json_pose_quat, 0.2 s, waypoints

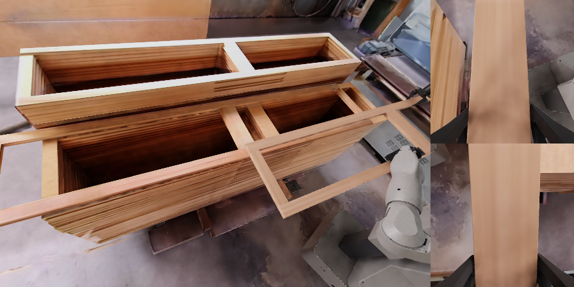R 445 -732 986, 9 24 -97, 94 -35 0, 56. L 333 -86 970, -22 -60 -77, -94 35 -1, 54. Base. Camera 696 1097 1775, 32 -48 -82, -66 -73 17
{"right": {"position": [0.445, -0.732, 0.986], "rotation": [0.072, -0.815, -0.565, -0.107], "gripper": 0.056}, "left": {"position": [0.333, -0.086, 0.970], "rotation": [0.277, 0.537, -0.773, 0.196], "gripper": 0.054}, "base": [0.000, 0.000, 0.000]}

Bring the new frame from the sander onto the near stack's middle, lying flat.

{"right": {"gripper": 0.031}, "left": {"position": [0.333, -0.086, 0.971], "rotation": [0.277, 0.536, -0.773, 0.195], "gripper": 0.031}}
